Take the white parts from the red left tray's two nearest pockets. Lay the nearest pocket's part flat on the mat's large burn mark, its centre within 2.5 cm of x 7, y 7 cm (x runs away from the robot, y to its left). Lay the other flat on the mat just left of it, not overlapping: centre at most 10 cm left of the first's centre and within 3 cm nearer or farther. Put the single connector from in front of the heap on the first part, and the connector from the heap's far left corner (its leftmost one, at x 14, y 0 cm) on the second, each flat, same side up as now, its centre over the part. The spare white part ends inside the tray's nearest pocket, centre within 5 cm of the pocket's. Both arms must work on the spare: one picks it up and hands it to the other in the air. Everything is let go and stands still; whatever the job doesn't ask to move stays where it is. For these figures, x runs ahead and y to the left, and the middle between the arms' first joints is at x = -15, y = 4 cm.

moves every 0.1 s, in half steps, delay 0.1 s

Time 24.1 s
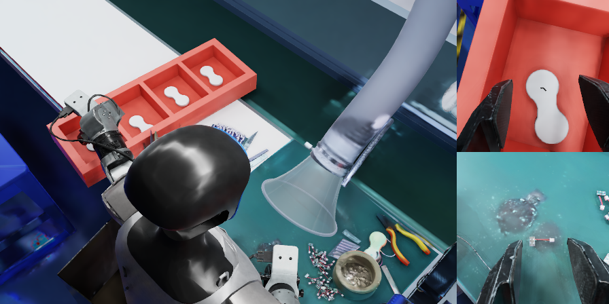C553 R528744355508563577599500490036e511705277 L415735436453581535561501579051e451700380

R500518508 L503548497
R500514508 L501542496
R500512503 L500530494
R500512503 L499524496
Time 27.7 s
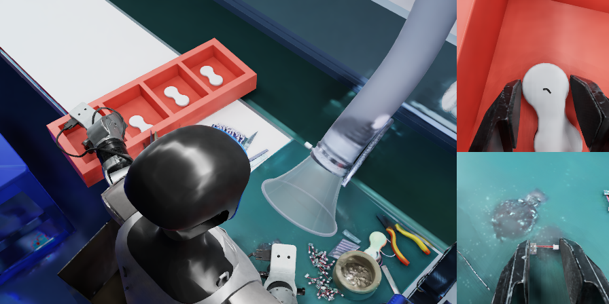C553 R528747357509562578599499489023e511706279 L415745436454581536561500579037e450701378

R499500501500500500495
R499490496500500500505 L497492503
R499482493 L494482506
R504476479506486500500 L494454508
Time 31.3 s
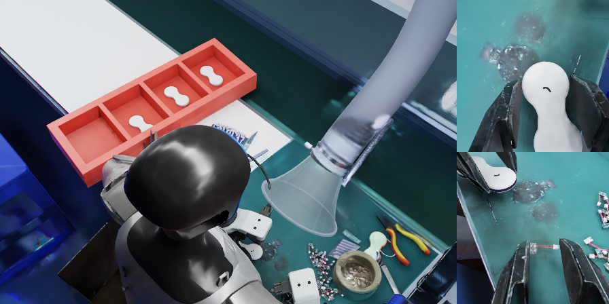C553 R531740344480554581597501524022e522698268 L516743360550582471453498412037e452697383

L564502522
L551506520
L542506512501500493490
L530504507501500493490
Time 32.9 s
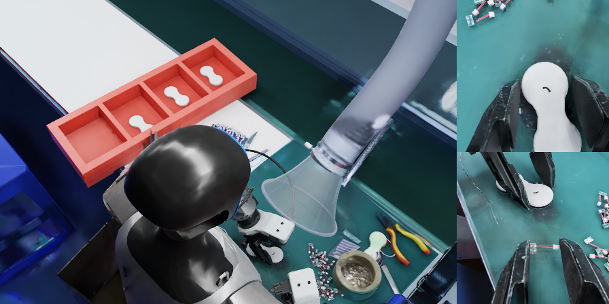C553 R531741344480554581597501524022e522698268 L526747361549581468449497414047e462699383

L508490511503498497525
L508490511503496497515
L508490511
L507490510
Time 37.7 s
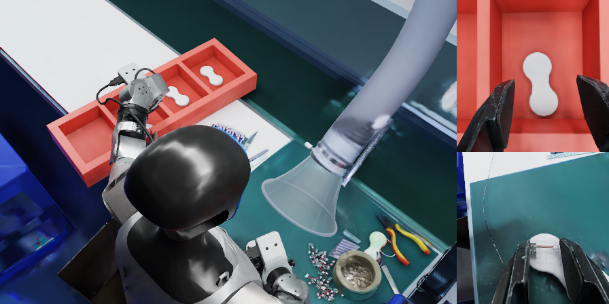C553 R514743366463545581591501541022e522706286 L444729452465584542579501562048e452689389

R500504500 L501510499
R500510500 L501522499
R500512503 L501540496500502500495
R500512503 L503560492499502501495
R500506503 L503564492
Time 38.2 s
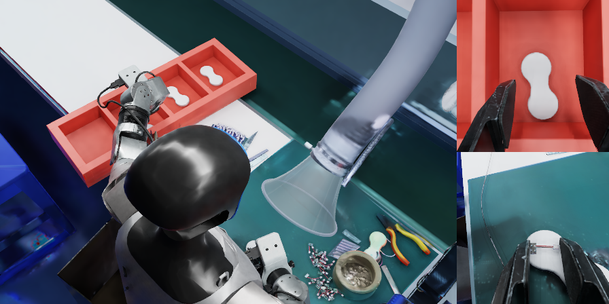C553 R515744366463545581591501541022e522707286 L444732452466583543579501561045e452690388

R500504500 L501560496
R500504497 L499550496
R500504497 L501542496
R500504497 L501532496
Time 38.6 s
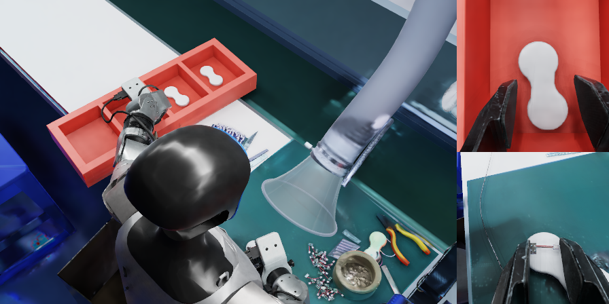C553 R514744367463545582591501541022e522707287 L444741452465583543579501561044e454691388

R500504497 L501524496
R500504497 L501516496
R500504497 L504510496
L506508497
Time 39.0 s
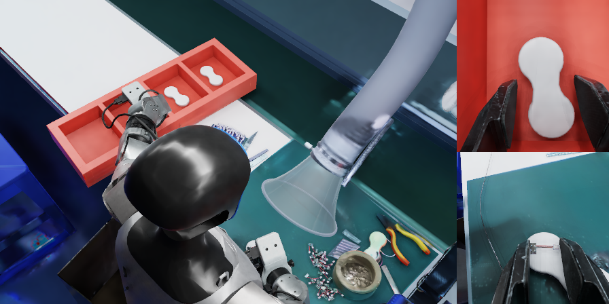C553 R514744367463545582591501541022e522707287 L444744452465583543579501562044e455691389

L506506497
L504506496
L504504496
L504504499
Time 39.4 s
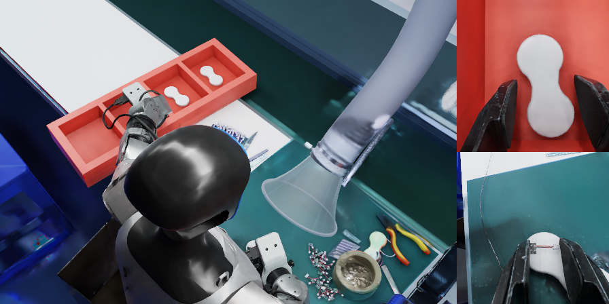C553 R514744367463545582591501541022e522707287 L444744452465583543579501561044e455691389

L503504497
L500504497
hold
hold
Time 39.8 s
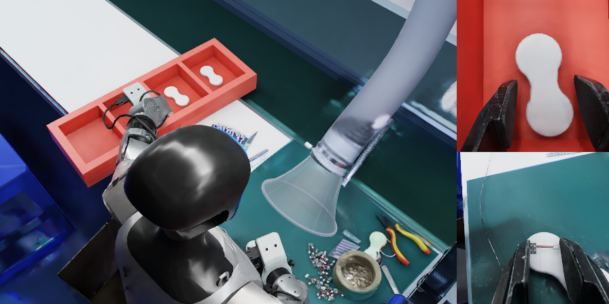C553 R514744367463545582591501541022e522707287 L444744452465583543579501561044e455691388

R500500500
hold
R500498500500500500514 L501502499500500500466
R500498500500500500513 L501502499500500500466
R501496501501500499509 L499502499499500501479
R503496503 L500502497497500500489
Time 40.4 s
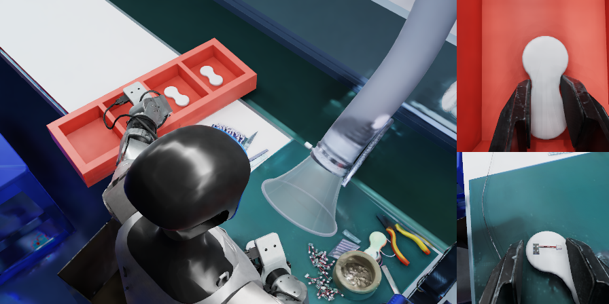C553 R514745367463545581591502541034e522707286 L445744452466583544579500561021e455691388

R503496503 L499504496497500500489
R503496503 L500502497497500500489
R503496503
R501488501 L493494499
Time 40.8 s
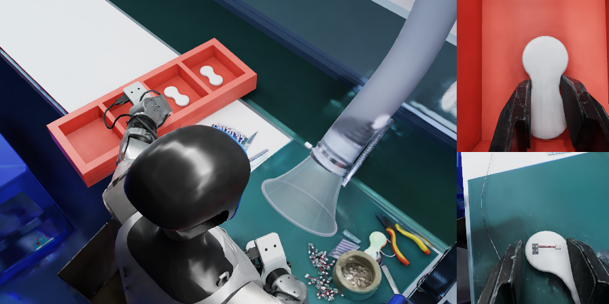C553 R514745367463545581591502541034e522707286 L445744452466583544579501561021e455691389

R501482501 L487486501
R506476489 L484464504
R511472480 L483442508
R528466463503502500500 L494420514508500497490
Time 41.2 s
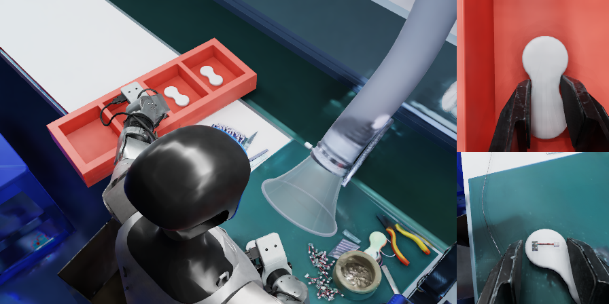C553 R515743364464547581592501540035e522706283 L442742450464584540579505560021e453690388

R540458455501506499500 L503408517510500496490
R565446452500518494500 L528416517514512497490
R582436458499528490500 L544426519517520497490
R599432469496534487500 L576432515527540499490
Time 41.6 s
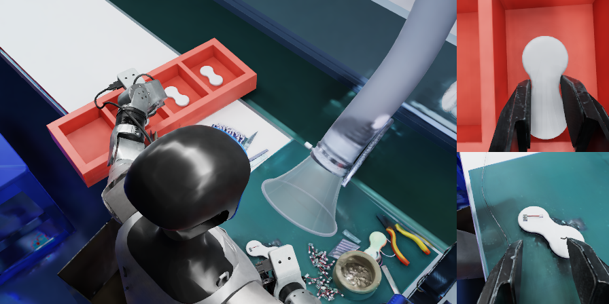C553 R523738356471550581594500534035e523702276 L443731451465583544582504557021e450691387

R609434477494536486500 L600434508531552500490
R613438484492536486505 L626432488535566499490
R616444484490536487505 L639426472537572500490
R620448491492536489505 L640444443533574499490
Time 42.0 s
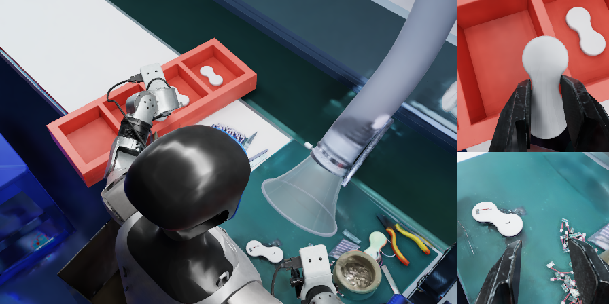C553 R543728351494558582599493512039e527699273 L462722449484573566597500523021e448697382

R623452496492538489500 L638458423528572500490
R619458509492540494500 L625484399518570499490
R614466519493542499500 L615498386513568499490
R603484539493546507500 L598514372504564499490
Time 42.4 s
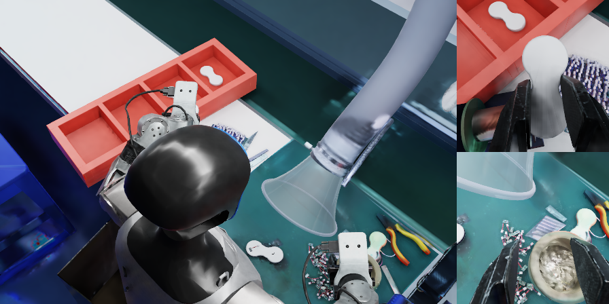C553 R563720353515561578599488491041e535699281 L482721432512567574598503482021e445702373

R594500556494550514500 L587522366501560499490
R579520568490556521507 L570528360496556501490
R570540568484560527507 L560532359493554504490
R559556551476564530505 L546540359487552507490
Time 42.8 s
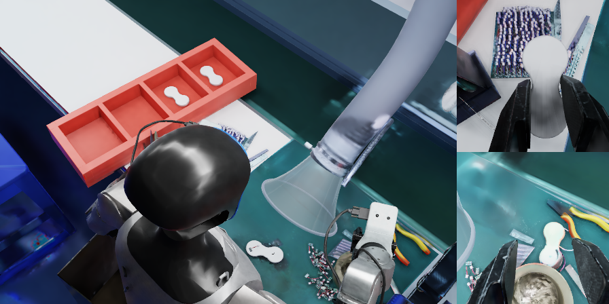C553 R574721364528565570594496466045e540699298 L493727410532570564588503452021e442705364

R555564533470566530500 L535550359483550508490
R540564506470562527500 L519552377482542510490
R530560487472556522500 L512550395482534510490
R520546480479542515500 L516540425486524508490
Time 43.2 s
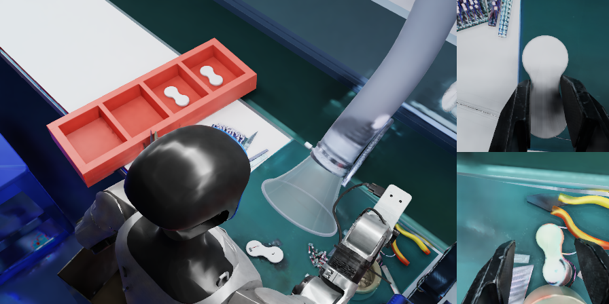C553 R581732370537581545575502434048e538696319 L497737387542579545571503429021e439706357

R516530487486530511500 L524532442489516506490
R514510497493518504500 L536524465492508503490
R510500504496510501500 L545518480
R508492511 L538518493
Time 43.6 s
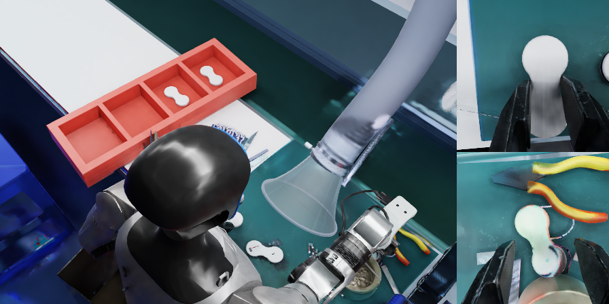C553 R583739365537589528561499421048e537693324 L503742378543583535563501422021e442708355

R507486516 L527520499
R507484518506498494500 L514518503
R507482518506498494500 L514512503
R506482520506498494500 L510504501
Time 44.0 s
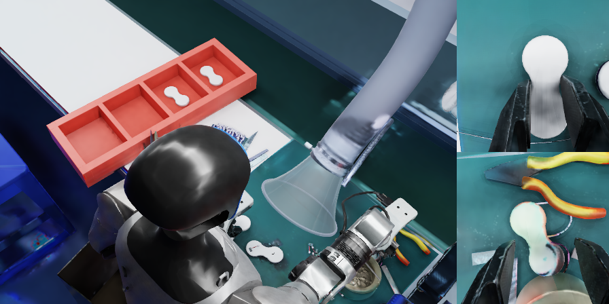C553 R583740365537589526560499420048e538693325 L505746378542584535563502422021e445709356

R504482518506498494500 L508498503
R506484514504498496500 L507496501
R507488510 L506496500
R504494504 L506496500
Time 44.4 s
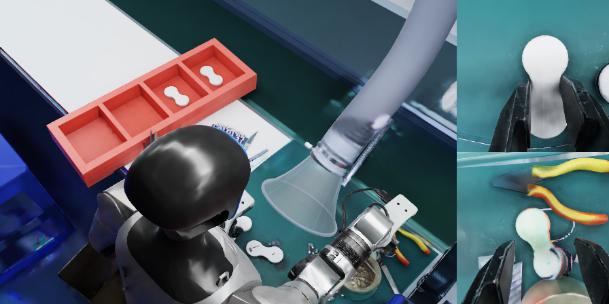C553 R583738367538588529561500421048e537692325 L506747378542584535563501422021e445709356

L506496500
L504496501
L504496501
L503498500
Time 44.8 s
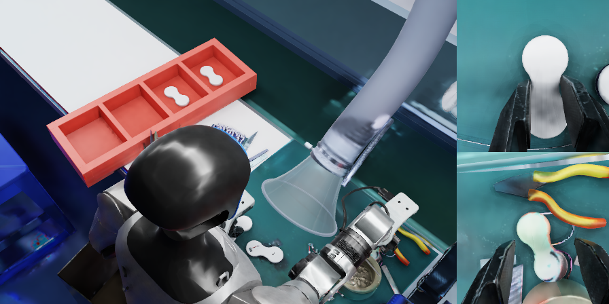C553 R584737367538588529561500421048e538692326 L506746378542583535563501422021e445709356

hold
hold
hold
hold
